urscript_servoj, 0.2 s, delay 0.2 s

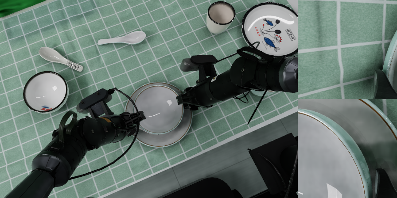R joints 25 95 -34 54 24 -19, 238 -112 18, 15 44 -89, -7 -89 -45, 20. L joints -37 97 -45 -37 23 -6, 239 49 27, 12 -42 -90, -2 -91 42, 20. Camera 94 54 681, 28 -11 -95, -38 -92 0
servoj([0.4334, 1.6576, -0.5959, 0.9500, 0.4165, -0.3315]) # right
rq_move(205) # right
servoj([-0.6487, 1.6986, -0.7812, -0.6484, 0.4059, -0.1106]) # left
rq_move(205) # left

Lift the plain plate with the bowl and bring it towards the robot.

servoj([0.3825, 1.5178, -0.6068, 0.7137, 0.5355, -0.1102]) # right
servoj([-0.6068, 1.5817, -0.7863, -0.5296, 0.5285, -0.2407]) # left
rq_move(207) # left
